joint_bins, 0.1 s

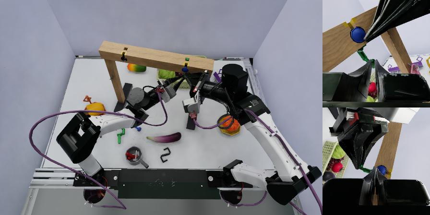R joints 30 65 76 -29 -29 -101, 291 -79 388, 49 83 -28, 10 26 96, 0. L joints -45 94 55 65 18 26, 325 -73 340, 38 -83 41, -65 -56 -52, 9. Camera -172 21 944, 51 -1 -86, 0 -100 1

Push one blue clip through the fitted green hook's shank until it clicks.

130 126 127 127 130 129 0 128 128 128 128 128 128 0
